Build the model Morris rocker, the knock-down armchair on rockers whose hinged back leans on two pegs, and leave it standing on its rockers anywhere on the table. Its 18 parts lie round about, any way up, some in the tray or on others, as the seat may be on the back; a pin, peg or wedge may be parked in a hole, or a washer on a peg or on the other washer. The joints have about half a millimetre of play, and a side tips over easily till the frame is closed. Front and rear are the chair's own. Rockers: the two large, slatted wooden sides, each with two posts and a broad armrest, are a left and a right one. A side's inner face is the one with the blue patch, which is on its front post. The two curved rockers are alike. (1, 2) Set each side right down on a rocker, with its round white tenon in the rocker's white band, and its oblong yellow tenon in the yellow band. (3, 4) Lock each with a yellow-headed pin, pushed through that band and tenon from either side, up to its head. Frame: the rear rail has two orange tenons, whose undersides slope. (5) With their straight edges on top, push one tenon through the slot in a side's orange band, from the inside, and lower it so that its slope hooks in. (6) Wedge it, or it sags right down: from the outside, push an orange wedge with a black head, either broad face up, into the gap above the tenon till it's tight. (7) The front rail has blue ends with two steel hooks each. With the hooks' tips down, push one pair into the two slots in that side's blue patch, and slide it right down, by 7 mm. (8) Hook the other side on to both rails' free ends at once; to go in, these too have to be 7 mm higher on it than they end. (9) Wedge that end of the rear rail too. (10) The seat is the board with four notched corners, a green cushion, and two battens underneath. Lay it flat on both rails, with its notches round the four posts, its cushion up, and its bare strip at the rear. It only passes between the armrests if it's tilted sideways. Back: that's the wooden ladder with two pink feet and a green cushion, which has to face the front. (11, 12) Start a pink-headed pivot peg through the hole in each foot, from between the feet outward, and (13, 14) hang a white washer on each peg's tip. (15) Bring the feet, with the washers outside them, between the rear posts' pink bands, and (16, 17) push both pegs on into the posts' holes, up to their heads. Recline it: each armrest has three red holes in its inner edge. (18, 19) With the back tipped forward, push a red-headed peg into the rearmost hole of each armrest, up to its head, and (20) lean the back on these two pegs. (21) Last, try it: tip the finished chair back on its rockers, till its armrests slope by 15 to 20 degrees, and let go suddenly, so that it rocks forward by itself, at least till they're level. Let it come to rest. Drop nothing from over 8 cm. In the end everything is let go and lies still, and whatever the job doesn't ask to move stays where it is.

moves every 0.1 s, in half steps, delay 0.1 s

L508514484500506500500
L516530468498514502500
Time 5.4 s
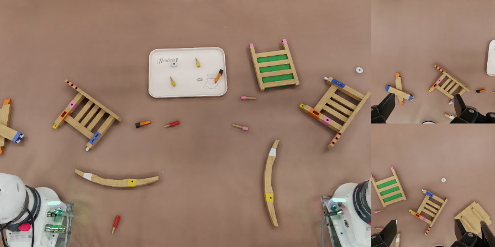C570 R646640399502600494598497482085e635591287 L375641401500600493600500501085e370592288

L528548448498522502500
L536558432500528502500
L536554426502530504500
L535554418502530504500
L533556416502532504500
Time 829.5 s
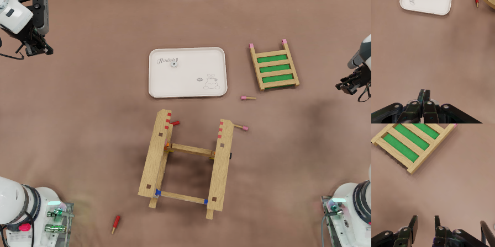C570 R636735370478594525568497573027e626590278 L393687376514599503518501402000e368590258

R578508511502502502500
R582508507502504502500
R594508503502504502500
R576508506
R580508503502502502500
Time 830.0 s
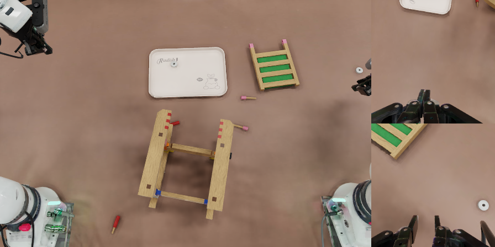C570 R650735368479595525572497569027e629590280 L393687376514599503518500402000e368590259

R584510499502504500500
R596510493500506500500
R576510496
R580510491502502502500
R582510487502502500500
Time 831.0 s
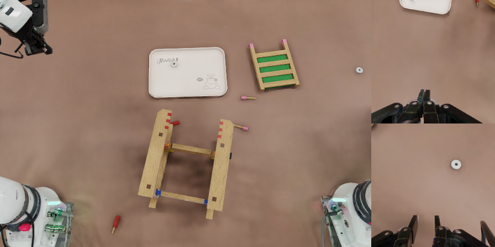C570 R676737359483595525579498562027e636590282 L393687376514599503518500402000e368590259

R574512476
R576512472502502500500
R576512466502502500500
R586514457500504500500
R572512466
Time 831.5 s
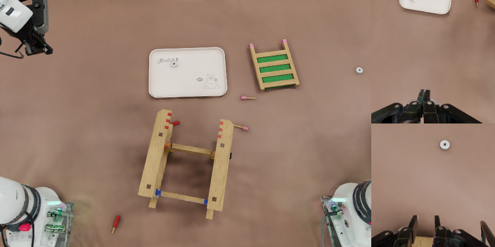C570 R688738351485596524582498557027e639590282 L393687376514599503518500402000e368590259

R572512462500502502500
R572512458500502502500
R580514449500504500500
R566512458
R564514456502502500500
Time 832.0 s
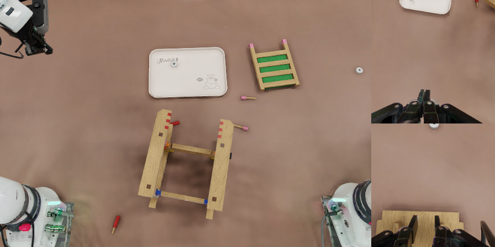C570 R698740342486596523585499552027e643590281 L393687376514599503518500402000e368590259

R560514456500502500500
R560512456
R556512458500500500500
R548510468
R542510474502498502500
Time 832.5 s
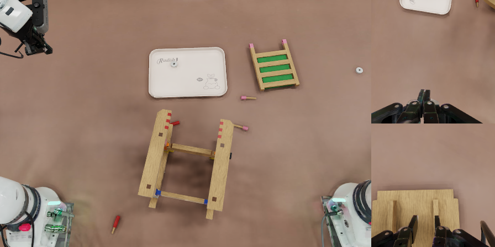C570 R705741334487597522587500549027e645590280 L393687376514599503518500402000e368590259

R538510480
R536510482502498500500
R534510482
R532510482
R532510482
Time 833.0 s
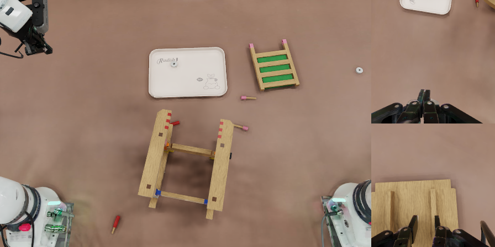C570 R708741331487597522588501547027e647591280 L393687376514599503518500402000e368590259

R534508480502496500500
R532508484
R528508490
R524508494
R522508498
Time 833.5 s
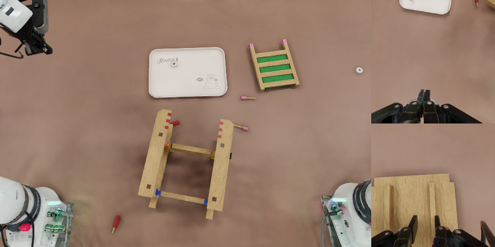C570 R710741329487597522588501547027e648591280 L393687376514599503518500402000e368590259

R520508498
R522506498
R518506498
R514506498
R508504500
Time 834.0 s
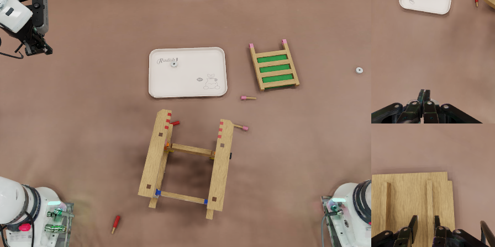C570 R712742328487597522587501549027e649591280 L393687376514599503518500402000e368590259

hold
R498498502
R496496502
R496496502
R496496502
R496496502
R496496502
R496496502
R496496502
R496496502
R496496502
R496496502
R496496502
R496496502
R496496502
R496496502e494498498
R498500500e498500500
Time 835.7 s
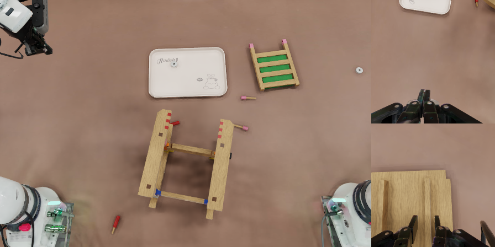C570 R713743328487596523587501549026e651592281 L393687376514599503518500402000e368590259

R500502498e502500500
R498504496e502500500
R498504496
R498504496
R500504496
R500504496
R500504496
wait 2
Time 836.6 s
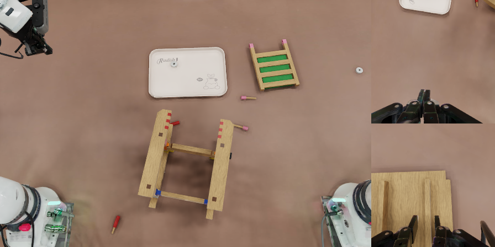C570 R713743328486596523587501549026e651592281 L393687376514599503518500402000e368590259

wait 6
R502504500
R500506502
R498510504
R496514504
R496520506
R494524508498500498500
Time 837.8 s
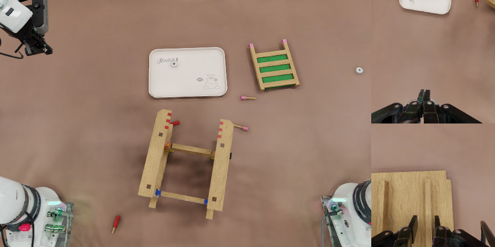C570 R712743328487596524587500549026e651592281 L393687376514599503518500402000e368590259

R496530510
R496534512
R496536512
R498538512
R498538514
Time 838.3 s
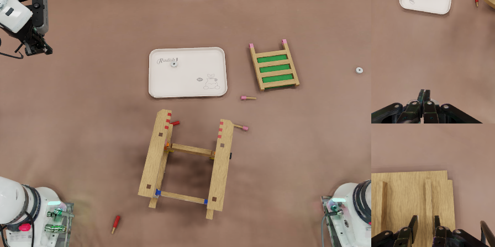C570 R711746328488596524588499548026e652592282 L393687376514599503518500402000e368590259

R498538514
R500532516
R502530516
R502528518
R504526518
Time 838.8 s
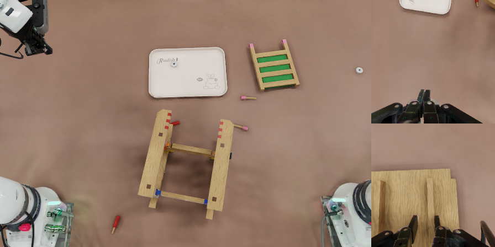C570 R711749328488597523588499548026e655593284 L393687376514599503518500402000e368590259

R504526520
R504524520
R506524520
R506520520
R506518520
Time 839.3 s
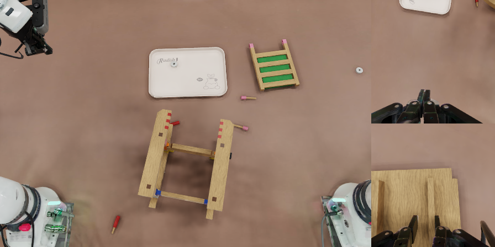C570 R710751328488597523588499548026e656594285 L393687376514599503518500402000e368590259

R506518520
R506516520
R508516518
R506512512
R506508506
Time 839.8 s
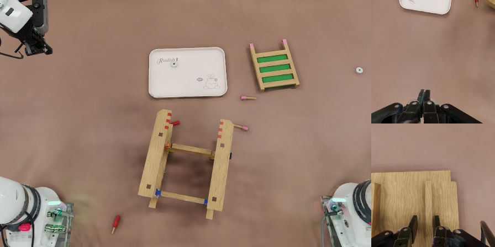C570 R711753331488597523587500549026e658595287 L393687376514599503518500402000e368590259

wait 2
R500498496
R498498496
R498498496
R498498496
R498498496
R498498496
R498498496
R498498496
R498498496500500500474
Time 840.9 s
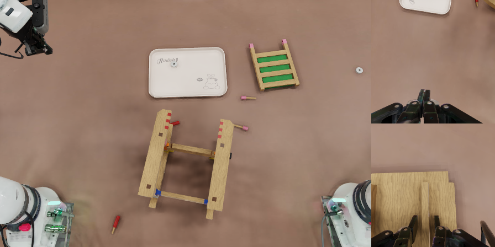C570 R711753331487597523587500549026e659595288 L393687376514599503518500402000e368590259

R498498496500500500474
R498498496500500500474
R494500496500500500488
R494500496500500502489
R494500496500498502489
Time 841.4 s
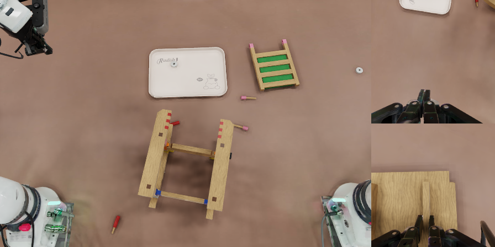C570 R712753331488597523587500549011e659595288 L393687376514599503518500402000e368590259

R494500496500498502489
R494500496
R494500496
R494500496
R494500496
R494500496
R494500496
R496500498
R496500498
R496500498
R496500498
R496500498
R496500498
R496500498
R496500498
R496500498
R496500498
R496500498
R496496498
R496490498
R496478498
R496466498
R492446500
R488428504498500500490
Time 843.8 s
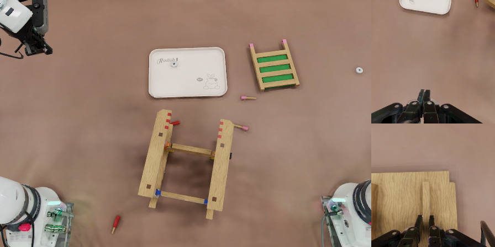C570 R710753330485596523587502549011e657594286 L393687376514599503518500402000e368590259

R466416512494502504490
R446410518492504510490
R448424518492504508490
R438436520490504508490
R430448520488504510490
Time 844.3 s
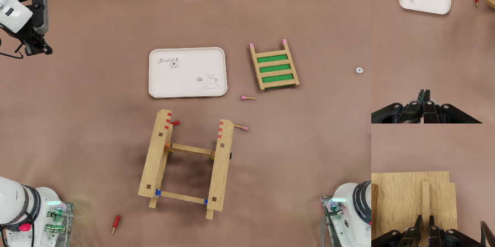C570 R701743332477595520587511548011e649591282 L393687376514599503518500402000e368590259

R418454521486504514490
R442462518488502508490
R442462520488502508490
R438460520486504510490
R426456522484504514490
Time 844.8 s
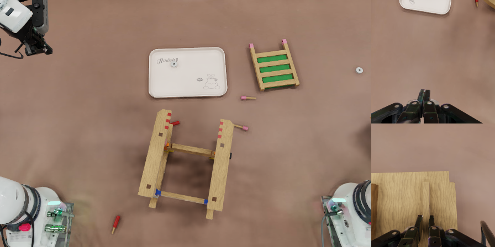C570 R687739335465593515585524546011e643590280 L393687376514599503518500402000e368590259

R446460518488502508490
R444460520488502506490
R440460522486504508490
R426458524484504512490
R444462522488504508490
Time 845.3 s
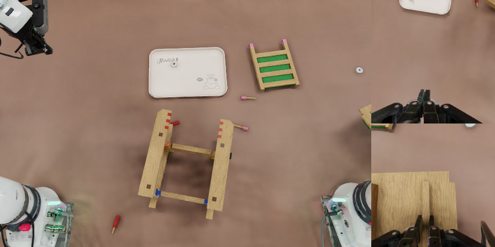C570 R672735337454588509582538543011e640590279 L393687376514599503518500402000e368590259

R442460526490504508490
R436458530490506510490
R422456535488508514490
R442460536492508510490
R438460540492508510490
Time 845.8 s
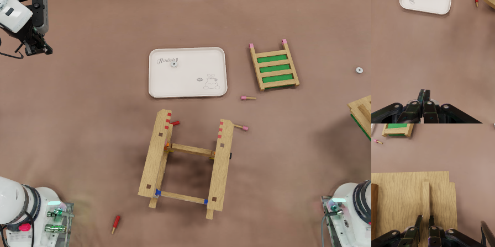C570 R659732339445583502577550540011e637589278 L393687376514599503518500402000e368590259

R434458540492508512490
R422454543490508516490
R442460540492506510490
R440458542490506510490
R434458544490508512490
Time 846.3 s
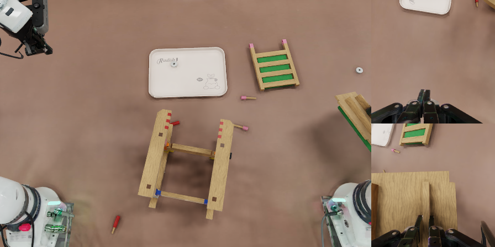C570 R646729341436577499572560535011e636589279 L393687376514599503518500402000e368590259

R420454547488508516490
R440460542490506512490
R436462542490506512490 L504484500500498502500
R432462544490508514490 L508470502
R420460547488508518490 L512456502500494504500
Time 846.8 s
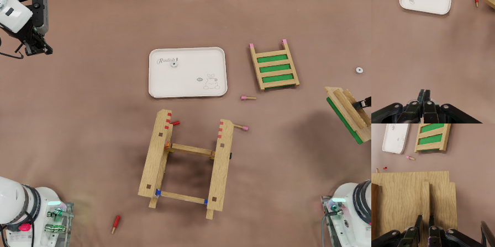C570 R632724344428569496565570530011e634589279 L393687376514599503518501402000e368590259

R438466542490506512490 L512456502500494504500
R434468544488504514490 L520442498500490510500
R428468546488506516490 L528428498500488514500
R416464549486506520490 L534416500500484518500
R434472546488504516490 L520430500500488518500
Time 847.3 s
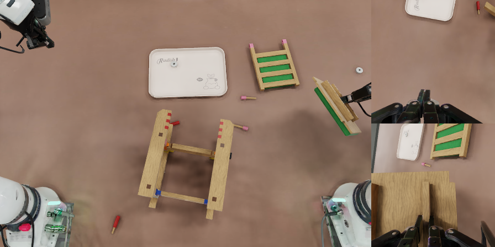C570 R618719347421561494558578525011e633590280 L399678378513599505522502402000e369590258

R430474546486504518490 L522434502504484522500
R426474548486506520490 L526436504506480526500
R414470551484506524490 L536432504506476528500
R432476546486504518490 L526444502504482524500
R428474546486504518490 L530446504508480524500
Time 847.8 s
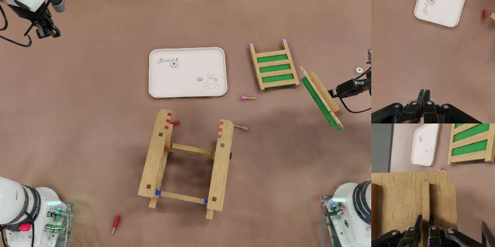C570 R605716350414551492549585519011e634590283 L408668378504599510530508405000e371590257

R422472547486504520490 L530452506510478526500
R410468549484504522490 L540450508512474528500
R428474544486502518490 L528460506510478524500
R424474546486502518490 L534464508512478524540
R418470547486504520490 L536468512514476524540
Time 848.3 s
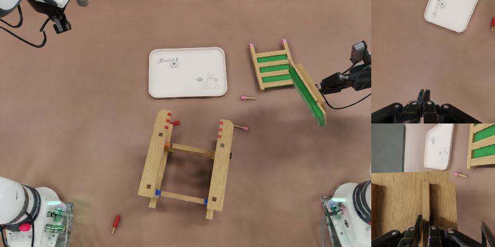C570 R592713354409541491539591513011e635591288 L418660377493598517539519410000e374590256

R408466549484504524490 L544468512516472526540
R426472542486502518490 L534474514512478522540
R422472541484502520490 L538478512514478520531
R418470545484504522490 L540480512518476518520
R406466549484504526490 L548480510522474520509
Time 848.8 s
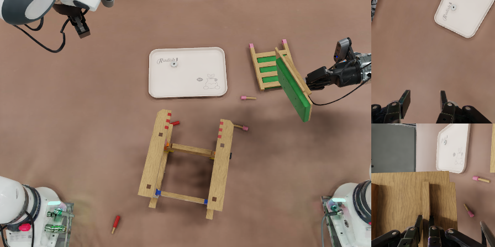C570 R579709357405529491529596507011e636592293 L429657376482595525547531417053e377590257

R424472542486502520490 L536484510516480518500
R418472541486502520490 L542484506518480516500
R414468545484502522490 L544484508522478514500
R402464547482502526490 L552484506526474514500
R420470541486500520490 L540486506520480514500
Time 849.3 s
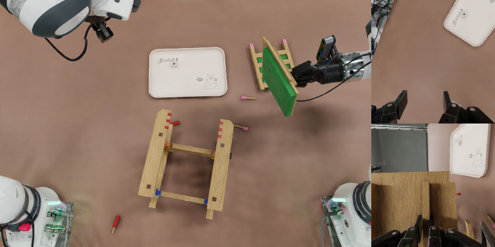C570 R565705360402517492517599500011e637595299 L440656374473590535553544427054e380590259

R416470541484502522490 L544486504522480512500
R412468545484502524490 L546484504526480510500
R402464547482504526490 L556484502530478510500
R420468539486500520490 L542484504524482508500
R416468539486500522490 L548484502524482506500
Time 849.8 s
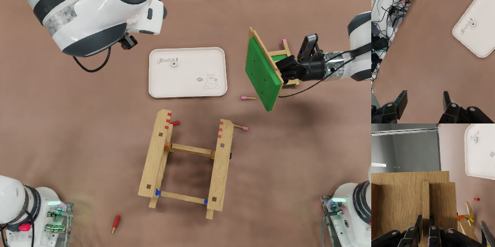C570 R551702364400504493505600494011e638598307 L452656369466583544556556439054e383590262

R412466543484502524490 L550480504528482504500
R400462547482502526490 L558480500532480504500
R416468539484500522490 L546482502524484504500
R412466541484500522490 L550482500526484500500
R410466545484502524490 L554480502528484498500
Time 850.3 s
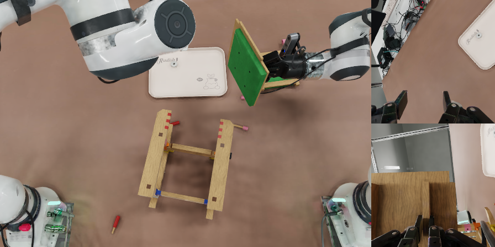C570 R538699367400493494493599488011e638603315 L462656365461575554559565452054e386591268

R400462547482504526490 L562480498532482498500
R416468541486502522490 L550482498524486498500
R412468541486502522490 L558486494524488494500
R408466543486502524490 L562486494528488492500
R398462547484502526490 L568482490534486490500
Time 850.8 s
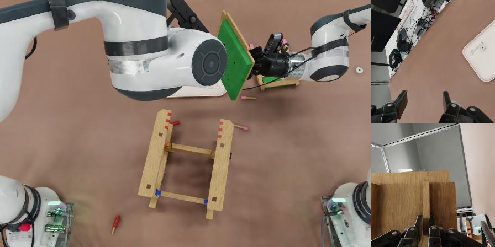C570 R525695370402480497481596482011e637609323 L471655361458565563562572467054e390592278

R414468541488502522490 L556486492526488492500
R410468541488502522490 L562490488526490490500
R408468545486504524490 L564490488530490488500
R402464547486504526490 L568488486534488486500
R404466545488504524490 L576492478538488484500
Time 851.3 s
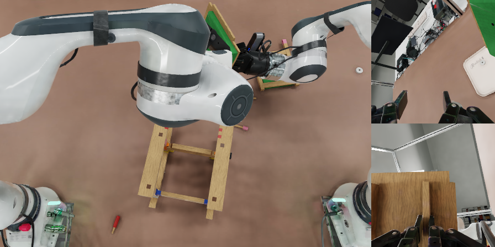C570 R511691373405468500470592475011e635617331 L482655355458555573565573482054e396596288

R408468543488504524490 L582496475540488482500
R424472542490504520490 L572498480536490484500
R448476536494504514490 L574502480536490482500
R466478532496504510490 L574504480538490478500
R478478530498504506490 L564498488534490480500
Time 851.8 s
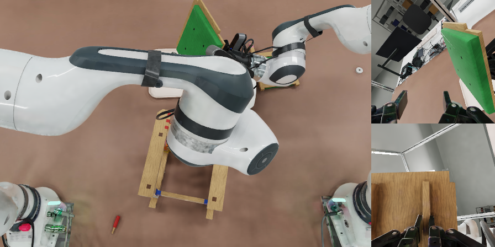C570 R501689376408460502461587471011e632624337 L496658347461541583572570499054e408603292

R484478526498504504490 L566504484538492478500
R484476524 L566506486540494476500
R484478522 L554504492534494478500
R484482518 L546512502532494478500
R490488514 L538512516528494480500
